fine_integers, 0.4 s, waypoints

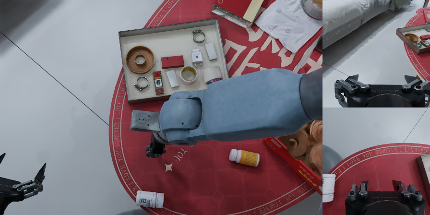R 344 33 73, 3 26 -97, 99 -11 1, 53. L 299 330 129, 77 -22 -59, -25 -97 3, 104. Camera 163 4 1101, 25 -1 -97, -2 -100 0
34446,3313,7313,-22001,-19778,-2946,5331,29894,32980,12918,26639,-3244,13377,10359

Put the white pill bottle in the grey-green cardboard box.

19379,2488,6036,-22052,-19607,-2852,5390,29894,32980,12918,26639,-3244,13377,10360
